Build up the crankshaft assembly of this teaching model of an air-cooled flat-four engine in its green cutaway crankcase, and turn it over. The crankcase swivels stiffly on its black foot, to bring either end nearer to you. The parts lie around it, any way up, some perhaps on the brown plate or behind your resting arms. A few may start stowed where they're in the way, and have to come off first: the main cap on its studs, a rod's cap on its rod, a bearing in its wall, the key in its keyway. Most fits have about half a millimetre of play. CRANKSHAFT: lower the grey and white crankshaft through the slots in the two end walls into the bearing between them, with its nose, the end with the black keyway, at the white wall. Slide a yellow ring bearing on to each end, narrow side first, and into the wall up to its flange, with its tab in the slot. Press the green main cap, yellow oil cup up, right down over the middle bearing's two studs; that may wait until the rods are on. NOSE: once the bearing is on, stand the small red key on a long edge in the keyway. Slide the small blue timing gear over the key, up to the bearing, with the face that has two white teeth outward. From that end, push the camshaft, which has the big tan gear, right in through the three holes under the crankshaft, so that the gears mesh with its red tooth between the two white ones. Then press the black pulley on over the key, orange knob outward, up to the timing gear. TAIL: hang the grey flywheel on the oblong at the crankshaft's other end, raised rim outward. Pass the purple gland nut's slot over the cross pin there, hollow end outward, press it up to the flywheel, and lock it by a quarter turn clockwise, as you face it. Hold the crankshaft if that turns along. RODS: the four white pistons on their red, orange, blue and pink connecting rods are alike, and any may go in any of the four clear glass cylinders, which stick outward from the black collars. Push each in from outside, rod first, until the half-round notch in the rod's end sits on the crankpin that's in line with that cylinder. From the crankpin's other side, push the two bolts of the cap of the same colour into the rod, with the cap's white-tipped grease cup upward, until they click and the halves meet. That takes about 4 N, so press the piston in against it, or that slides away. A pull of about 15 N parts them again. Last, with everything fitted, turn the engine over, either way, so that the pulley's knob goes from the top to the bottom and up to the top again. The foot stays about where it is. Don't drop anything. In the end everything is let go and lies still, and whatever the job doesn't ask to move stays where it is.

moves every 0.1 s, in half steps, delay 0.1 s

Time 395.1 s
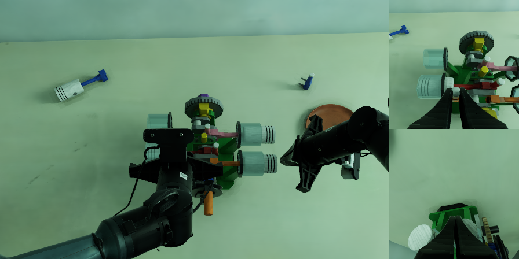C563 R550686323458590510470497405000 L493666321498570571600502502010

R499502496
hold
hold
hold
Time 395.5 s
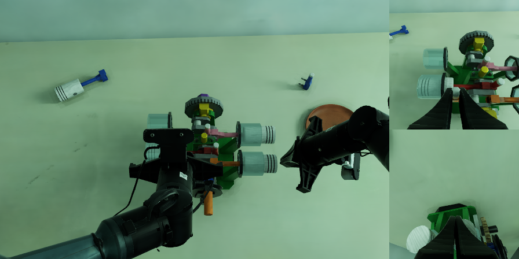C563 R550686322457590508471495405000 L493666321498570571600502502010

hold
R494500501
R488500500
R484500498
R480500499
R480500501
R480500503
